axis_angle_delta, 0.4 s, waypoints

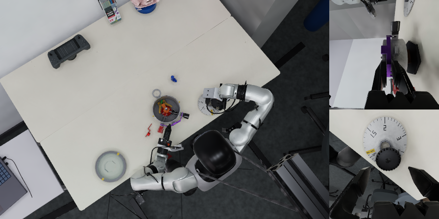R 201 -228 69, 0 0 -100, 73 -69 0, 81. L 228 47 78, 64 -76 6, 7 -1 -100, 9. Camera 76 163 1440, 17 -10 -98, -56 -83 -1

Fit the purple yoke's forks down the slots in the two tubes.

right position: 0.0 0.0 0.0; gripper: 8.2
left position: 0.0 0.0 -0.6; rotation: 0.58 0.80 0.13 1.2; gripper: 0.0
